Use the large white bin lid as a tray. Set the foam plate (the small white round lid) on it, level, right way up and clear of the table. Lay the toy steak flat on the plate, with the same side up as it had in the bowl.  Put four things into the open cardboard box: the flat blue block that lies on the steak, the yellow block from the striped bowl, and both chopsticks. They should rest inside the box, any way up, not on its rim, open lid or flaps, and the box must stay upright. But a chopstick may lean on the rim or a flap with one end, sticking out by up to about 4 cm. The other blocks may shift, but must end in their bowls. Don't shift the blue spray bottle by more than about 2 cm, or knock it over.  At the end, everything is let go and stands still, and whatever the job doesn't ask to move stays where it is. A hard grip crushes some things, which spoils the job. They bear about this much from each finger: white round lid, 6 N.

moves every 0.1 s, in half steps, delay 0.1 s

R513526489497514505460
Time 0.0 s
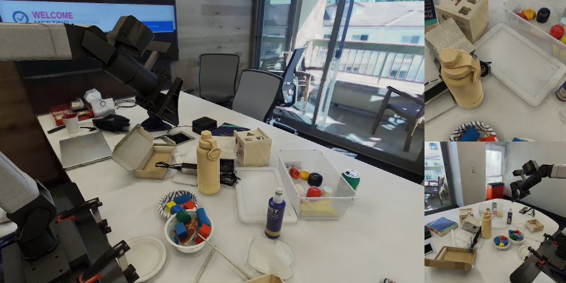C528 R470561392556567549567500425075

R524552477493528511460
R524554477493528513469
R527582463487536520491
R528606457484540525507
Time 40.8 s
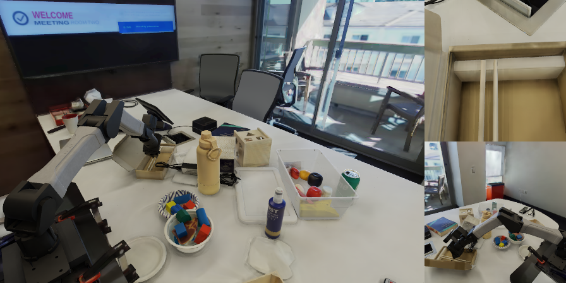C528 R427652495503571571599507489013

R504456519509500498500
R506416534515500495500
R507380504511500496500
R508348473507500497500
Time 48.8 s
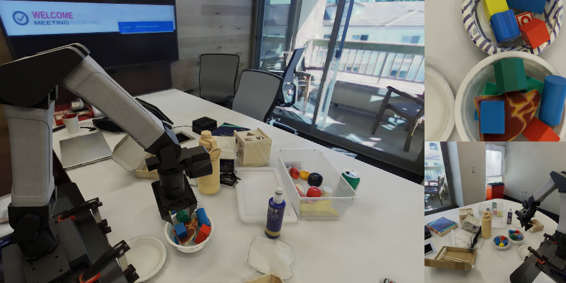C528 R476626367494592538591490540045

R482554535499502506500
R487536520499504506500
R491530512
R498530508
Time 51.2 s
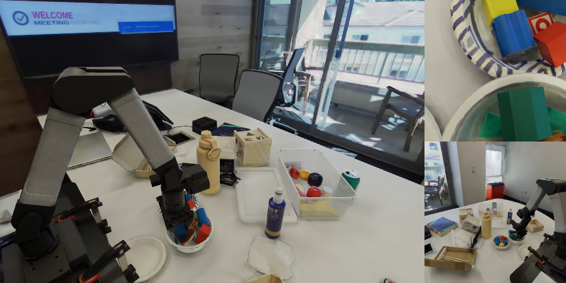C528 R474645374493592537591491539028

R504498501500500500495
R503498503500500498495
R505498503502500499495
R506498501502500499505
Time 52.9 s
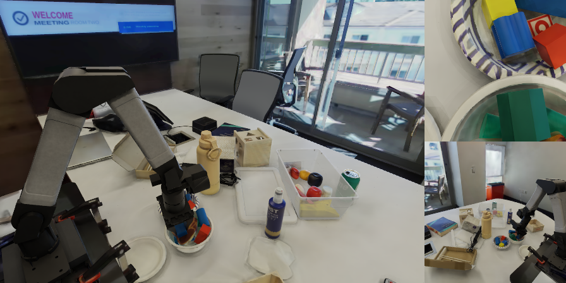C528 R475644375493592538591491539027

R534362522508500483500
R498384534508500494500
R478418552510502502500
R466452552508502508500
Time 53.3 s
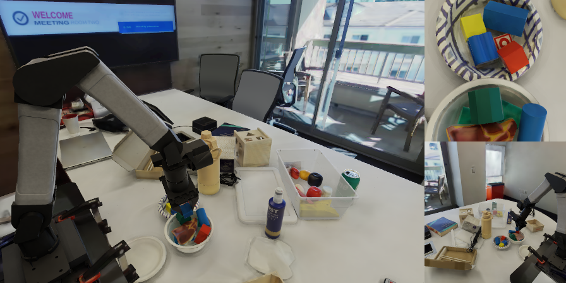C528 R479627379498591541590484540027

R466466560510508509500
R478468571514512503500
R482464586516512500500
R490466563512512501500
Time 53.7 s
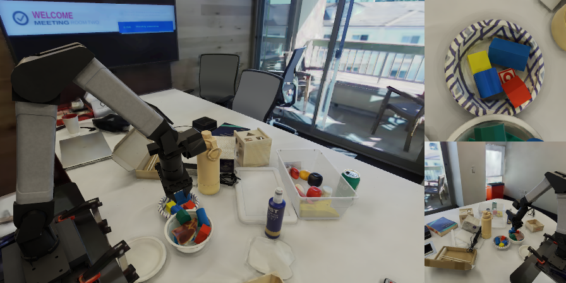C528 R473624389495589545591486539027

R484474562509514504500
R480484567509514506500
R474490576511514507500
R472494578508514508500
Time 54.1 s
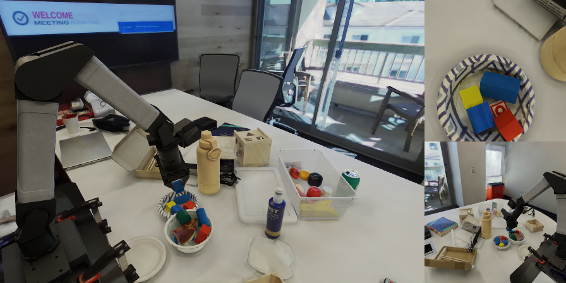C528 R470622400496586550592484535027

R473498572504518507500
R473500572504518507500
R475498572504518507500
R477500573504518507500
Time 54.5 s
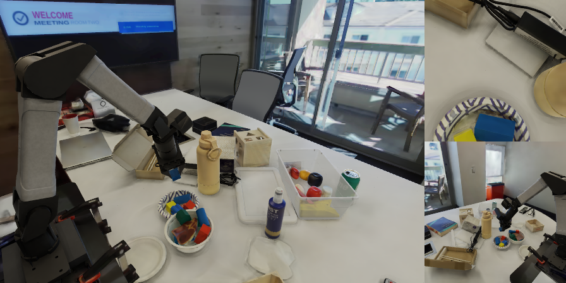C528 R465620414497583556593483531027

R477502573506520508500
R477504573506520508500
R475506572504520507500
R477508573504518507500
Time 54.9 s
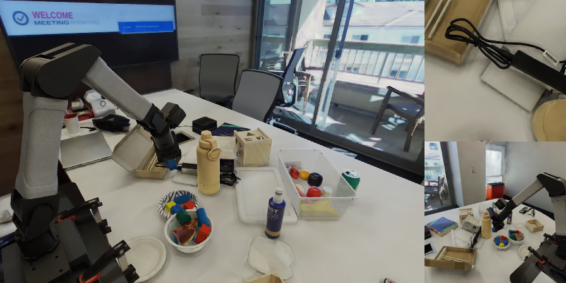C528 R461619428498578562595483525027

R477508575505518505500
R479510573505518505500
R479512573505520505500
R479514573505520505500
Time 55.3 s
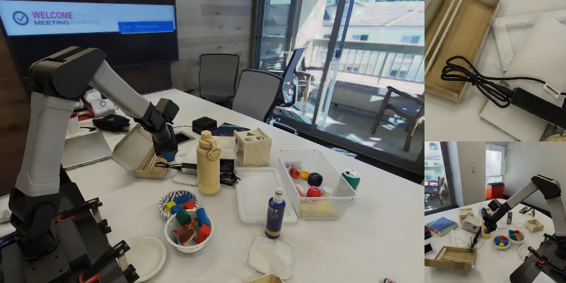C528 R457619442499575567596483520027

R479514573505520503500
R479516571505518503500
R481518572505518503500
R481520572505518503500
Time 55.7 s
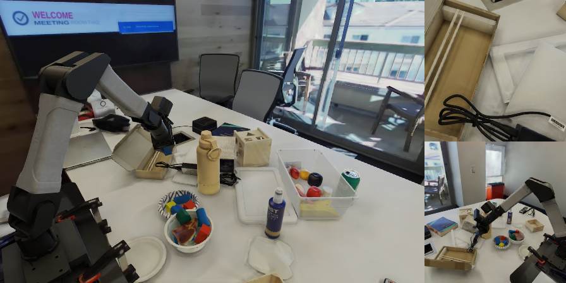C528 R452620455501570571597483515027

R481522574505520503500
R481524574505518503500
R481524574507518504500
R483526572508518502500
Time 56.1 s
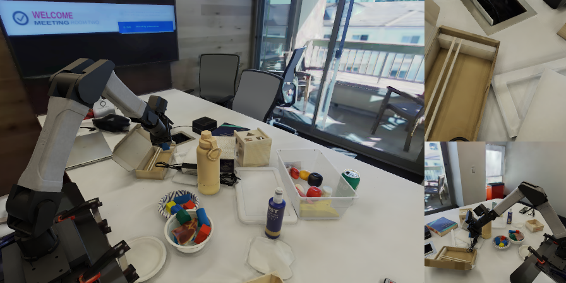C528 R448622467503567574598484510027

R484528570508520502500
R481530572506518501500
R481530572506518501500
R481528572508518502500
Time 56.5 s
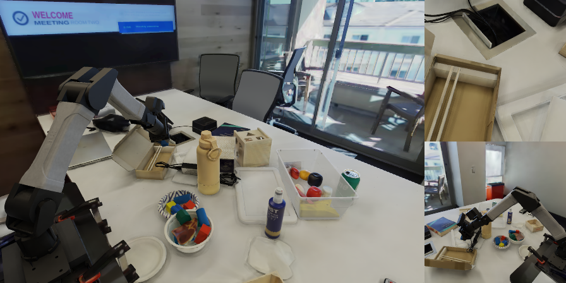C528 R444624480507562578599483504027

R482528570508518502500
R482532568506518501500
R481538563501518502500
R482546560501518502500
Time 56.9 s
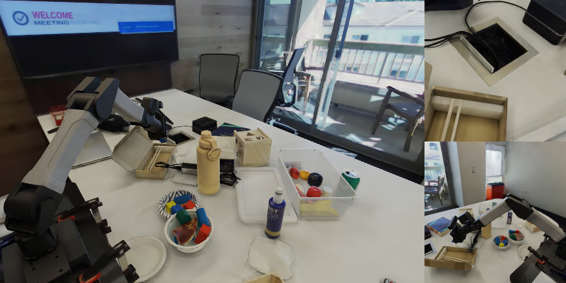C528 R440627495511556582599484498027

R482552560504518501500
R489566547504516501500
R495580532500512500500
R502590511498510501500
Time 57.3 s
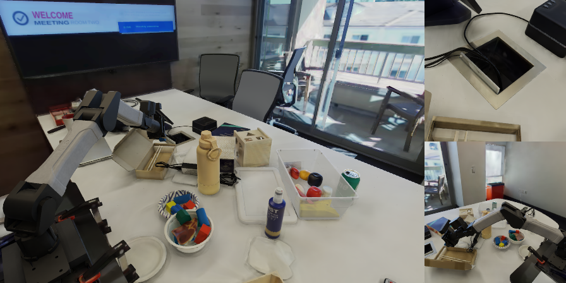C528 R436632506514552584598484493027

R506588499496510501500
R507568496496508501500
R507554497498508500500
R506540501500506500500
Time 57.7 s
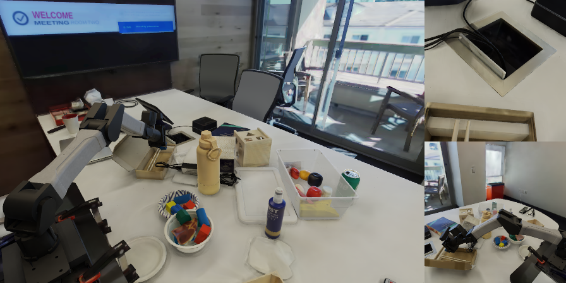C528 R436644507515554583598484492027

R506536501500506500500
R503536495498506500500
R503538488496506501500
R504538484494506501500
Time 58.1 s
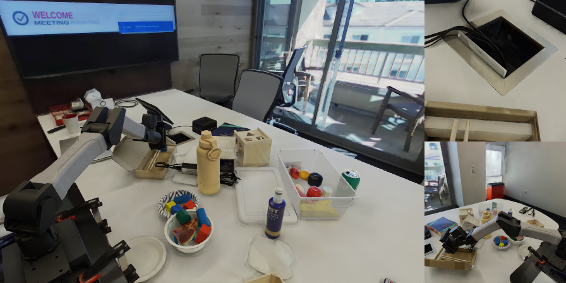C528 R436647508515552584598484492027

R503542480492506500500
R501546478489506502500
R502550476489506502500
R502550476489506502500
R502550476489506502500
R502550476489506502500
R502550476489506502500
R502548476489506502500
R501544478489506502500
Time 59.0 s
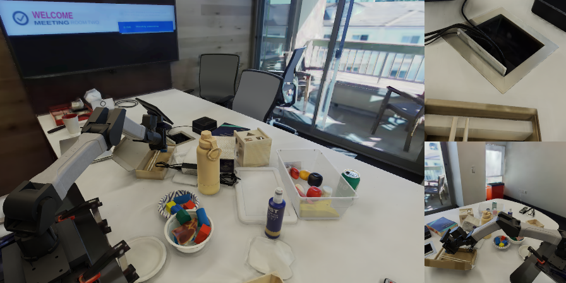C528 R436648507516553583598484491027

R500532482492504500500
R498516489
R499504498
R498496501
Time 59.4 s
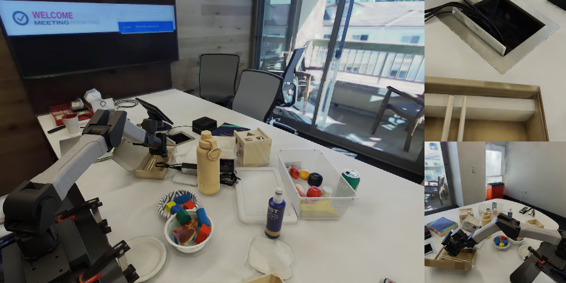C528 R436653504518557581598484490027

R498496501
R497496503
R497496503
R500496502
R500494502
R500496502
R501496502
R500496502
R500496502
R501496502
R500496502
R500496502
R500496502
R500496502
R500496502
R500496502502500500514
R500496502502500500512
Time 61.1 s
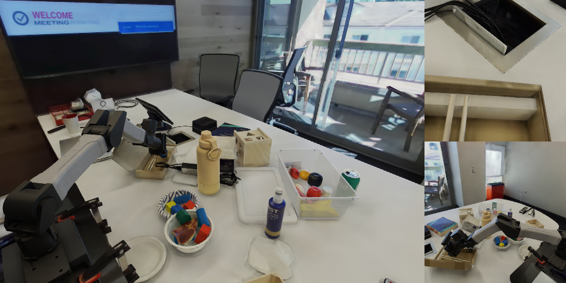C528 R436653504518557580598484490029

R500496502502500500507
hold
hold
hold
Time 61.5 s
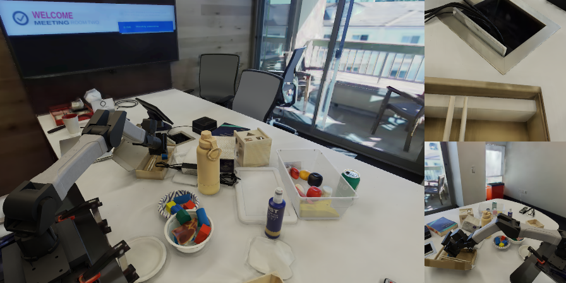C528 R436653504518556581598484490037

hold
hold
R502452517506500499500
R505408530515500497500
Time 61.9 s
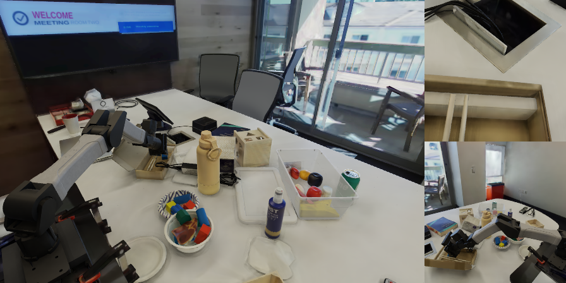C528 R436654504518557581598484490037

R504368507513500499500
R502330482509500498500
R503338495513500499490
R518352494516502502490
R531392472511504507500
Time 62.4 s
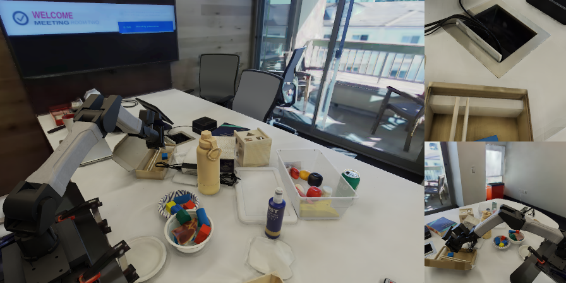C528 R435642500518558580598484490031

R529436453502502511500
R532460440499504514500
R530466433498506516500
R523462427500506518500
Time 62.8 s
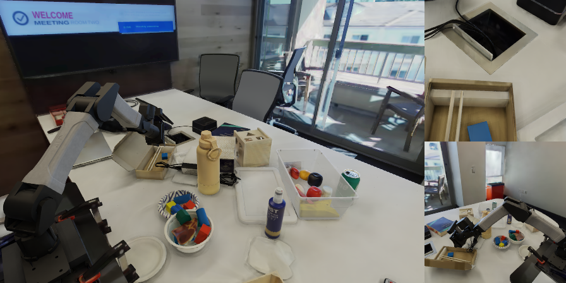C528 R437634493517558580599488488027

R514452458505504513500
R515444460507504514500
R517444453507504516500
R518448440504504517500
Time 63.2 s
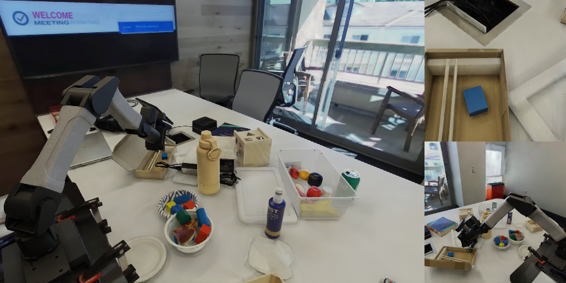C528 R439635479514564576599496485027

R525450436504506519500
R524452434504506519500
R519454435506506520500
R517456434504506519500
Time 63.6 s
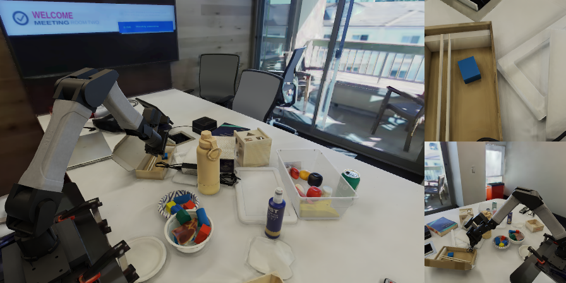C528 R441634465510568573598505481027

R513460433501506521500
R514462429501504521500
R510464455503502515500
R511466451503502515500
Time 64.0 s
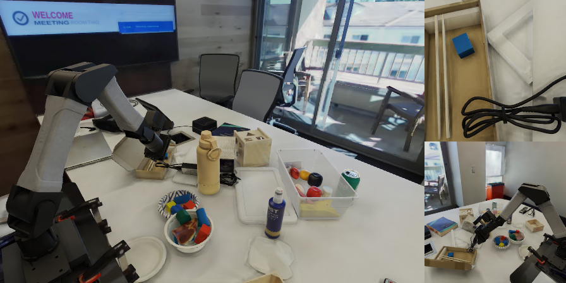C528 R443633453507571570596513477027

R511466445502504517500
R514468431502504519500
R521468429504506517500
R519468426504504517500
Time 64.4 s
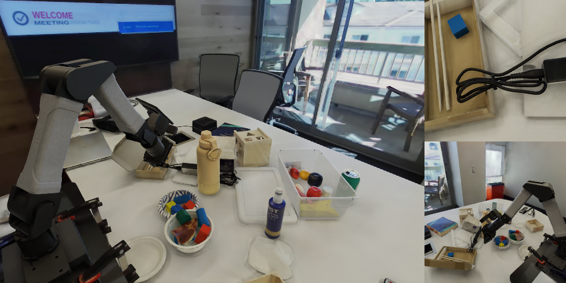C528 R444632441502573568594522473027

R515470427503500515500
R516470430503500515500
R516470430505500515500
R518472430505500515500
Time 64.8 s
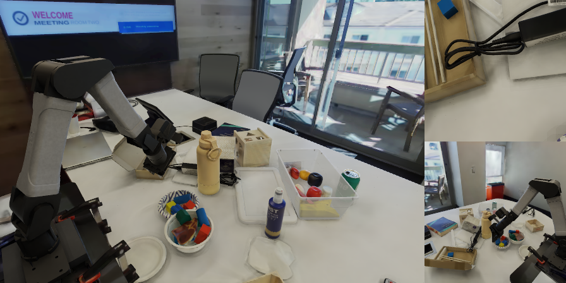C528 R446631426497575566589531468027

R519474428505500515500
R519474428507500514500
R518474430507500512500
R518474430507498512500
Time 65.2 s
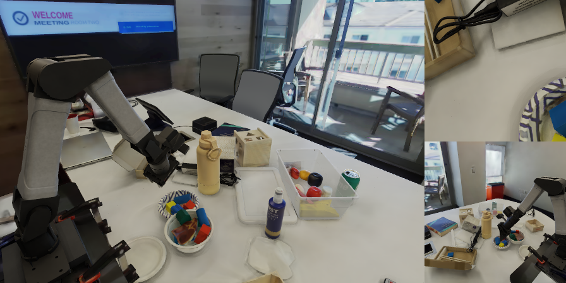C528 R448631412491576564583541463027

R521474429507498512500
R522476433508498510500
R530480433508498510500
R536482434508498508500
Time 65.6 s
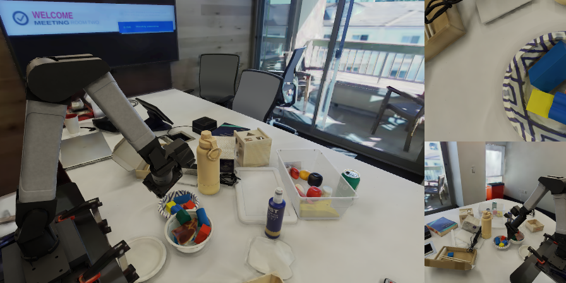C528 R450630398484576563576550459027

R546484441511500507500
R552484444512500503500
R549490439509498504500
R540496431507498506500
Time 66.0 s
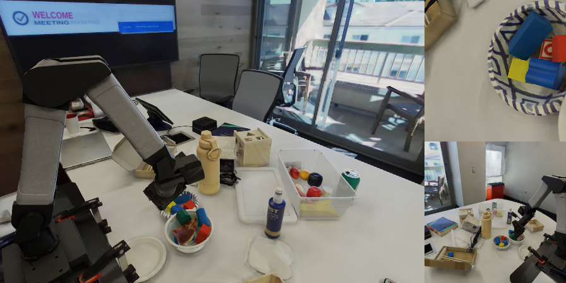C528 R452629387480574564569557456027

R543500430507498504500
R546502426506498501500
R546504424504498501500
R541506446503496497500
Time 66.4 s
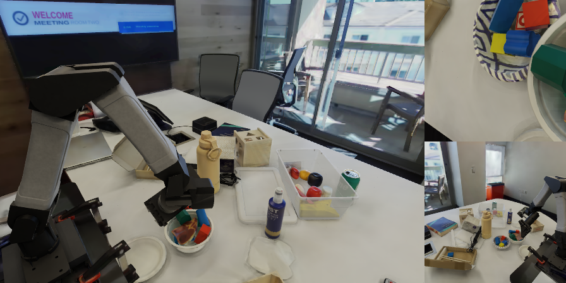C528 R455628373473572564559565453027

R540506442503496497500
R535504428501498502500
R538506414499500506500
R540510407499500504500
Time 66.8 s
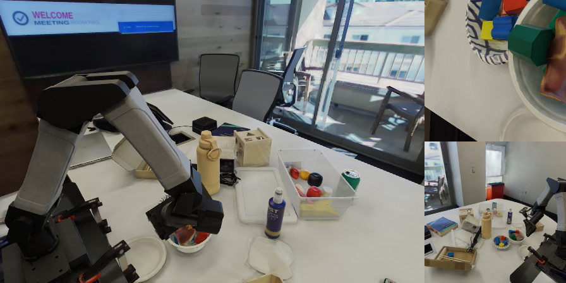C528 R457628363469568566553570452027

R538512406499498504500
R534512405499498504500
R532512405497496505500
R530512404496496507500
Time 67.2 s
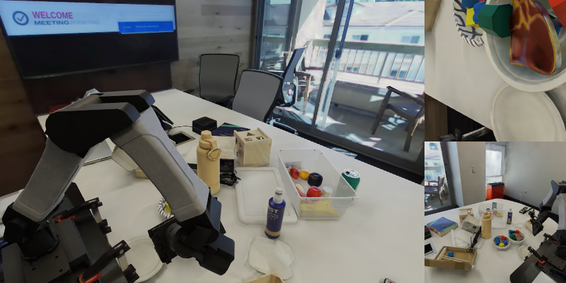C528 R460627351466565568544575451027

R524524413498496508500
R514536421498498508500
R495542458500496508500
R486540489501494506500
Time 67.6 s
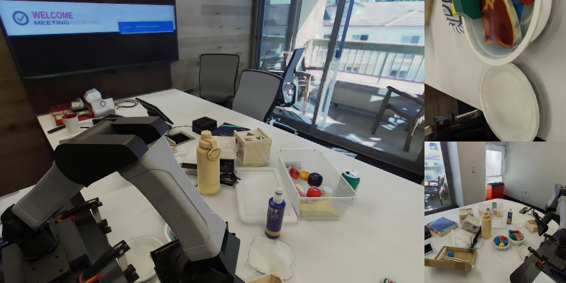C528 R462630338462562569536579450027

R486534507501494506500
R485530511501496504500
R480526514500496508500
R483522512502498509500
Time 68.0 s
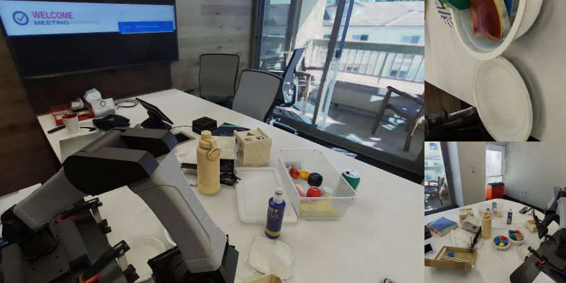C528 R460635338459561568535579450027

R488518509501498506500
R492514506
R495508503
R498506501
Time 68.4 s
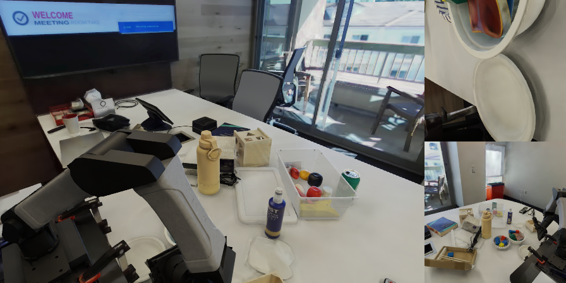C528 R458637340457560568534580451027

R498506501
R498506500
R495512503501502504500
R494514507
R492516508
R494510509501502504500
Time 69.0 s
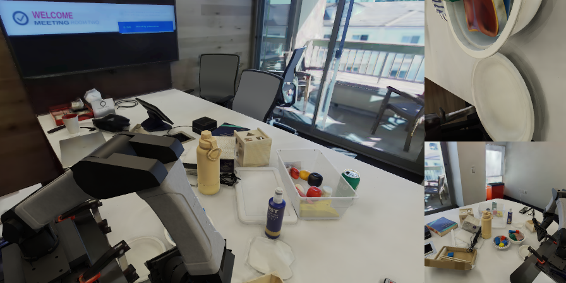C528 R457639340457559568533581451027

R496506507
R499504504
hold
R503500503
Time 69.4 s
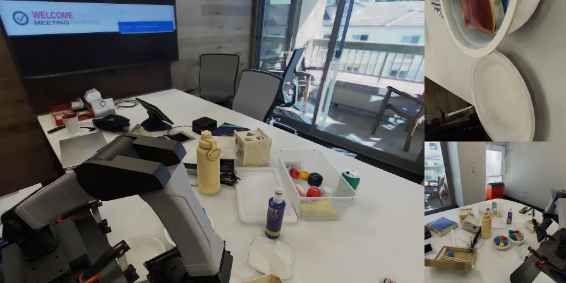C528 R456640341456558568531581451027

R503500503
hold
hold
hold
hold
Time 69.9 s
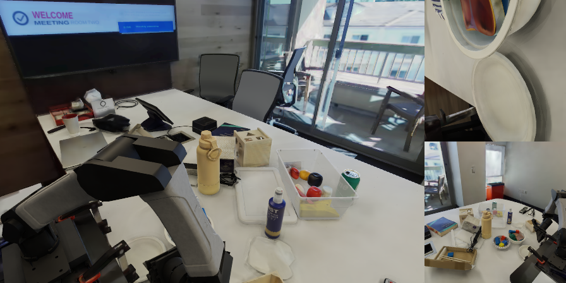C528 R456640341456558569531582451027

hold
hold
hold
hold
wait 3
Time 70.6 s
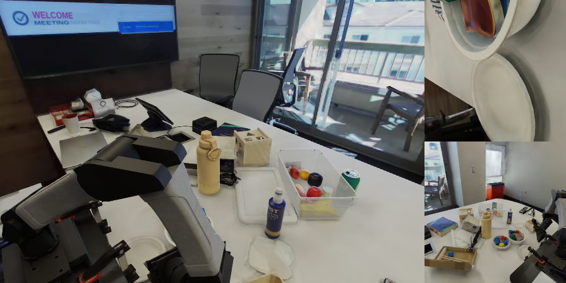C528 R457640341456558569531581451027

hold
R497520503
R494540507
R506558508501500496500
R517560506499500494500
R504552511501500496500
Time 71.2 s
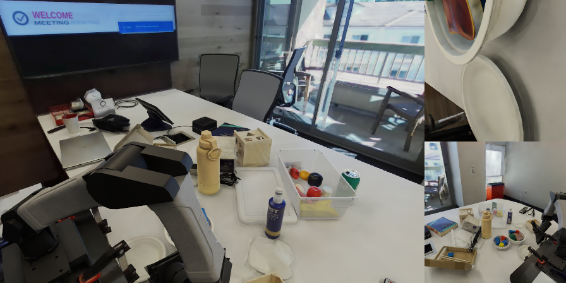C528 R457647342456558569531581451027

R482540516501500502500
R474524516501500506500
R471516518
R475512521
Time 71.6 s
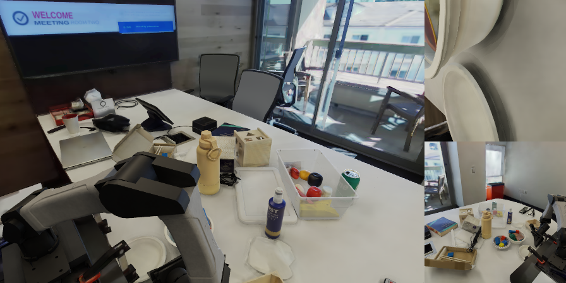C528 R456653344456559568533581451027

R484504523500502500500
R490496524501502496500
R491494522
R493490521
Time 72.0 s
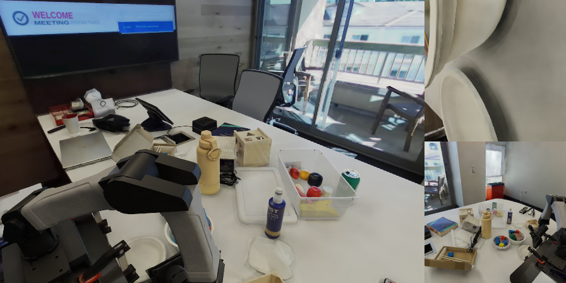C528 R454655346457559568533581451027

R498488516
R496490509500502498500
R497492505500502500500
R495496503
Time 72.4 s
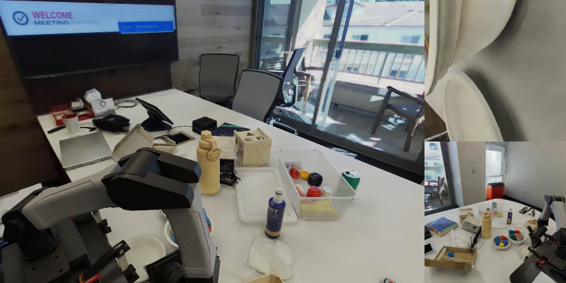C528 R452656349456558569531582451027

R493498503500500500500
R491498502
R492496500
R494496501
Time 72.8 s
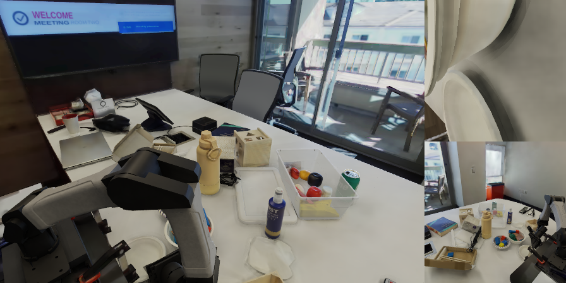C528 R452656349456558569531581451027

R494496501
R494496501
R494496501
R494496501
R496498501
hold
R504498499
